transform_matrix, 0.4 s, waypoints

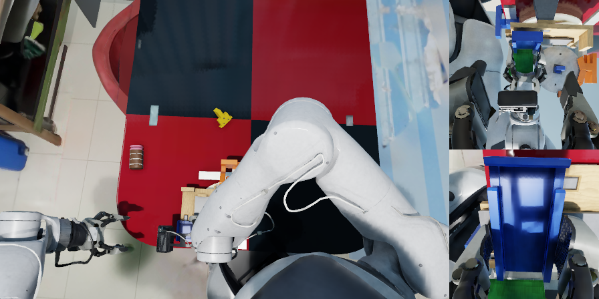R 270 65 96, 16 21 -96, 77 -64 -1, 64. L 393 210 178, -46 -52 -72, 77 -64 -3, 68. Camera 253 -33 994, 17 -14 -97, -64 -77 0
right matrix: 0.623 0.766 0.159 0.270 0.736 -0.643 0.211 0.065 0.264 -0.015 -0.964 0.096; gripper: 0.064
left matrix: 0.443 0.770 -0.459 0.393 0.569 -0.637 -0.520 0.210 -0.693 -0.031 -0.721 0.178; gripper: 0.068

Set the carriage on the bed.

right matrix: 0.639 0.747 0.183 0.277 0.726 -0.664 0.179 0.059 0.255 0.018 -0.967 0.096; gripper: 0.024
left matrix: 0.437 0.770 -0.465 0.392 0.564 -0.637 -0.525 0.211 -0.701 -0.033 -0.713 0.179
